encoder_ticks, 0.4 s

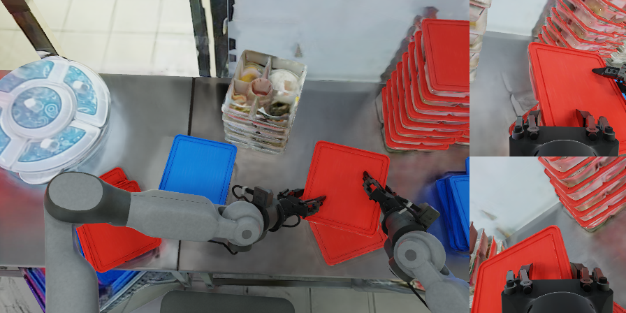R joints 19 -4 -64 118 130 -6 31, 537 -381 228, 79 8 -61, -27 -85 -45, 61. L joints -30 -75 81 -102 -133 -10 -33, 487 -224 213, 51 -66 -55, -45 -75 48, 58. Camera 117 -35 1261, 41 3 -91, 7 -100 0
2267,2005,1316,3396,3523,1981,2405,61,1704,1200,2974,886,536,1939,1667,58

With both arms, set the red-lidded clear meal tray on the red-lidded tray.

2243,1998,1288,3406,3499,1998,2348,54,1739,1174,2971,892,572,1919,1668,52
